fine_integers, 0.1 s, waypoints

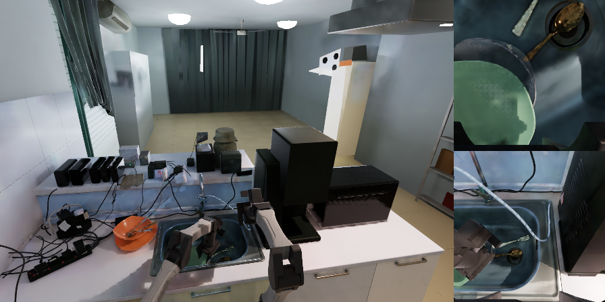R 337 -244 245, 76 2 -64, 1 -100 -1, 74. L 421 -19 -37, 19 9 -98, -60 -78 -19, 44. Camera -540 9 992, 91 -15 -38, -16 -99 0
33692,-24415,24538,-28311,-103,-13168,7359,42139,-1918,-3716,-28233,9745,-2359,4410

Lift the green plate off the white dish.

33687,-24415,24525,-28314,-103,-13162,7359,41613,-1428,-4735,-28059,9756,-2044,4540
